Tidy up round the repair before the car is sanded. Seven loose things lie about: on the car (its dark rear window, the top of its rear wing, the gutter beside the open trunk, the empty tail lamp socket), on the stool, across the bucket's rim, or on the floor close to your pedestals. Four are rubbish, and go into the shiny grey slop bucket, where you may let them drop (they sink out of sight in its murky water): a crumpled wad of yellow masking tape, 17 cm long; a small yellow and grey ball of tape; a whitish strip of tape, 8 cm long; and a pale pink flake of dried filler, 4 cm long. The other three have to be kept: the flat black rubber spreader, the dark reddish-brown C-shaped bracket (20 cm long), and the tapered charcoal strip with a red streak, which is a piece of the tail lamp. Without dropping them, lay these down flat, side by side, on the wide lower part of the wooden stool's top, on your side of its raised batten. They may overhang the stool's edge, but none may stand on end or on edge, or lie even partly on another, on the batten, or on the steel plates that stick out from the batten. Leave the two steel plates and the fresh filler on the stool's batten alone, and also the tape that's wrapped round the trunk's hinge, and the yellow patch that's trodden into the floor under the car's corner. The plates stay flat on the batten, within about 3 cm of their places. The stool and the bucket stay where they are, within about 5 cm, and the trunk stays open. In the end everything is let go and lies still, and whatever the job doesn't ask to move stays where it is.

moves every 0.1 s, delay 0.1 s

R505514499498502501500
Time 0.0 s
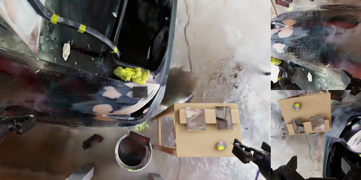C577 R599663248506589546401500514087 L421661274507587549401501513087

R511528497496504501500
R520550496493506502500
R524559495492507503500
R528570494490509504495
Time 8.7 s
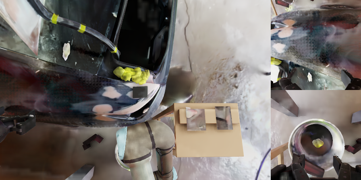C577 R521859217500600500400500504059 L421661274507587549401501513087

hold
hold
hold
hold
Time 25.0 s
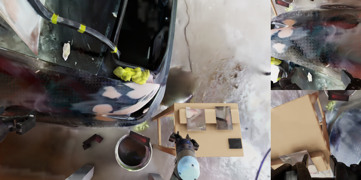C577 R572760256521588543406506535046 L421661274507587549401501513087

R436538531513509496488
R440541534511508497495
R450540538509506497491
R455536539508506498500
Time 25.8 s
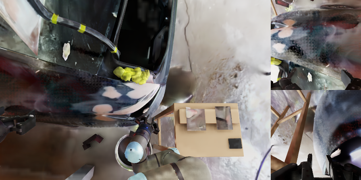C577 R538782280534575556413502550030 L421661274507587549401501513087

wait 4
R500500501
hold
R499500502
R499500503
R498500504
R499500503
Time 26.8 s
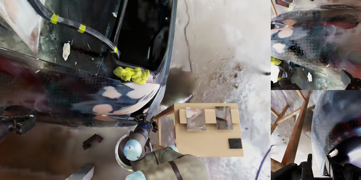C577 R537782282534575556413502550030 L421661274507587549401501513087

R499501503
R499501503
R498500503
R498500503
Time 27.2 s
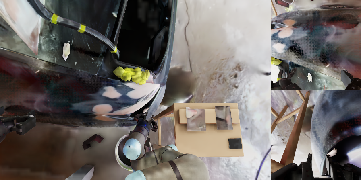C577 R537783283534575556413502550030 L421661274507587549401501513087

R499500502
R499499503
R499500502
R499500503
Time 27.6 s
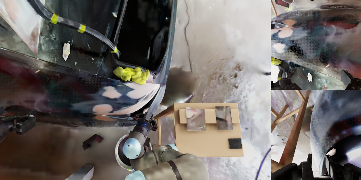C577 R537783283534575556413502550030 L421661274507587549401501513087

R499500503
R499500503
R498500503
R498500503
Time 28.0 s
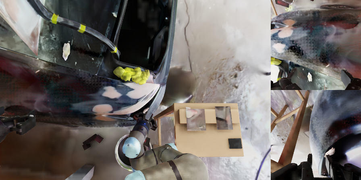C577 R536783284534575556413502550030 L421661274507587549401501513087

R498500503
R499500503
R499500503
R499500502
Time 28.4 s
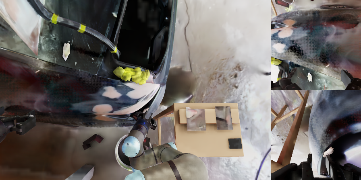C577 R536783285534575556413502550030 L421661274507587549401501513087

R499500503
R499500503
R498500503
R499501503
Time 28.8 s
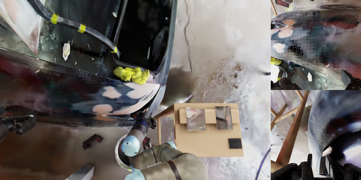C577 R535783286534575556413502550030 L421661274507587549401501513087

R498501503
R499501503
R499500503
R499500503
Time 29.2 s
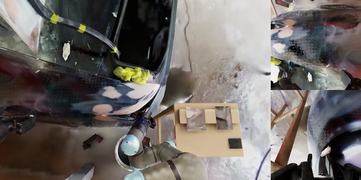C577 R535783287534575556413502550030 L421661274507587549401501513087

R498500503
R498500503
R499500502
R499500502
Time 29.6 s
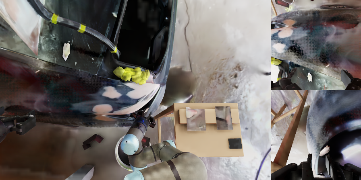C577 R535783288534575556413502550030 L421661274507587549401501513087

R499500502
R499500503
R499500503
R499501503
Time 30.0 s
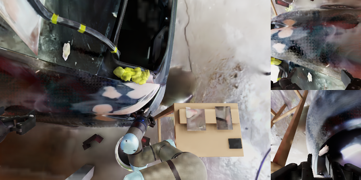C577 R534783288534575556413502550030 L421661274507587549401501513087

R498501503
R498501503
R498500503
R499500503
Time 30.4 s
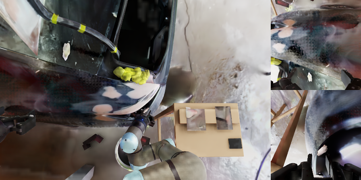C577 R534783289534575556413502550030 L421661274507587549401501513087

R499500503
R499500503
R499501502
R499502502
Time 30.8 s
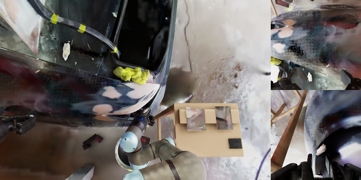C577 R533783290534575556413502550030 L421661274507587549401501513087

R499502502
R499502502
R499502502
R499502502
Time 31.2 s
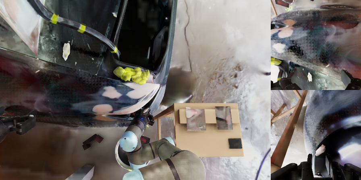C577 R533784290534575556413502550030 L421661274507587549401501513087

R499501503
R499501502
R499502501
R500502501
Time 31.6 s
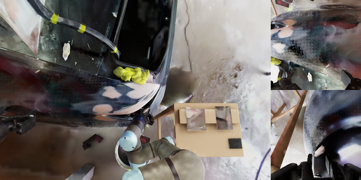C577 R533785291534575556413502550030 L421661274507587549401501513087

R500502501
R500502501
R500503501
R500502501
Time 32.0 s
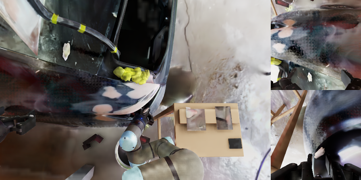C577 R533786291534575556413502550030 L421661274507587549401501513087

R500502501
hold
hold
hold
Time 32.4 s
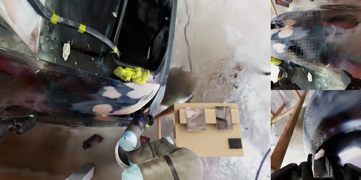C577 R533786291534575556413502550030 L421661274507587549401501513087

hold
R499501501
R499502501
R499502501
hold
R499501500
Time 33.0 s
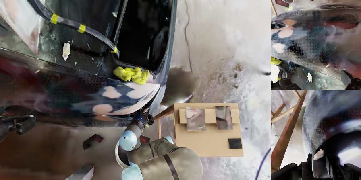C577 R533787291534575556413502550030 L421661274507587549401501513087

R499502500
hold
R500501500
R500501500
R500502500
hold
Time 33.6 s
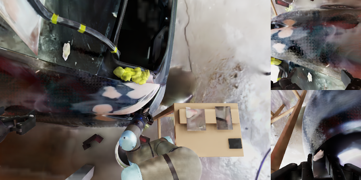C577 R533787291534575556413502550030 L421661274507587549401501513087

R500501500
R500501500
R500502500
hold
R500501500
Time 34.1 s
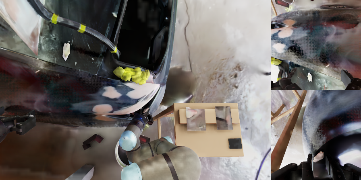C577 R533788291534575557413502550030 L421661274507587549401501513087

R500500500
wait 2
R500499500
hold
R500499500500500500470
R500499501500500500470
